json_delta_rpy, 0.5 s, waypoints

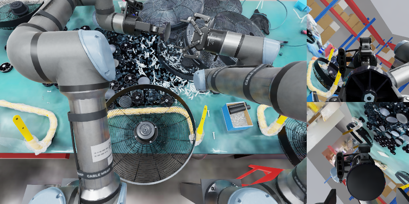R 572 -93 384, 43 89 -16, -68 21 -70, 87. L 590 -51 375, -40 -91 14, -61 38 70, 63. Camera 86 -5 819, 42 0 -91, 0 -100 0

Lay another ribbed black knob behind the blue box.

{"right": {"position": {"x": 17.6, "y": 45.5, "z": -8.3}, "rotation": {"roll": -0.5, "pitch": 0.0, "yaw": 0.5}, "grip": 1.00}, "left": {"position": {"x": 0.0, "y": 0.4, "z": 0.1}, "grip": 0.26}}
